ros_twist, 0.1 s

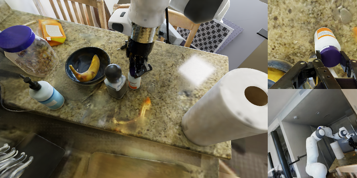R 673 52 103, 14 -4 -99, 26 97 0, 38. Camera 871 272 545, -30 -34 -89, -75 66 0

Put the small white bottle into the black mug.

twist: {linear: {x: -0.015, y: -0.008, z: 0.073}, angular: {x: 0.00, y: 0.00, z: 0.00}}
gripper: {position: 0.000}
